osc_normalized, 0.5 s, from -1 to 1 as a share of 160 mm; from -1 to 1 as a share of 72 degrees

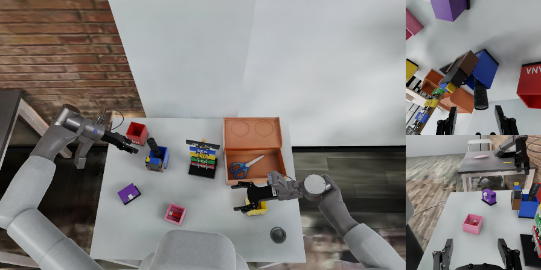R 290 -131 191, -9 96 -26, 99 7 -9, 70. L 487 255 171, 2 -63 -78, 74 53 -41, 59. Camera 15 -21 1214, 45 1 -89, 2 -100 0

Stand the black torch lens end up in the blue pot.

[0.000, 0.000, 0.000, 0.000, 0.000, 0.000, -1.00, -0.016, 0.028, 0.000, -0.012, 0.000, 0.001, -0.70]
